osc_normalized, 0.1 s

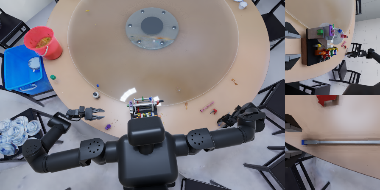R 122 -630 41, -17 21 -96, -78 -63 -1, 38. L 255 290 218, 0 -91 -42, -100 0 0, 33. Camera 10 4 1258, 33 -1 -94, -9 -100 -2

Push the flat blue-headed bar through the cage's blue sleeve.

[-0.003, 0.004, -0.017, 0.000, 0.000, 0.000, 0.28, 0.000, 0.000, 0.000, 0.000, 0.000, 0.000, 0.35]
